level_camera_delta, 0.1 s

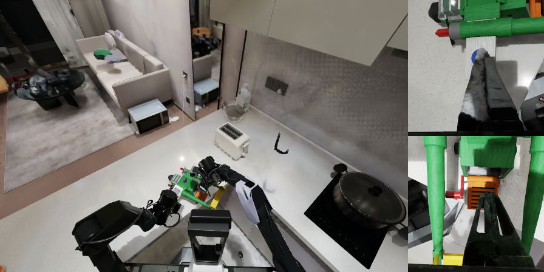R -20 843 450, -41 88 22, 47 0 88, 0. L -153 827 378, 12 67 74, 85 31 -42, 0. Camera 966, 0 72 70, 100 0 0

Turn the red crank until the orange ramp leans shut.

R496473503502500502500 L549543477499490478500
